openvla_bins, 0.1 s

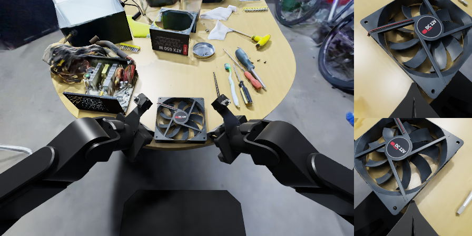R 89 48 425, -50 2 87, 73 -53 44, 0. L -70 45 427, 52 4 86, 69 57 -44, 0. Base. Camera 407, 0 -50 -87

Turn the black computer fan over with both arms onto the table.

127 128 127 128 127 128 0 128 128 128 128 128 128 0 128 128 128
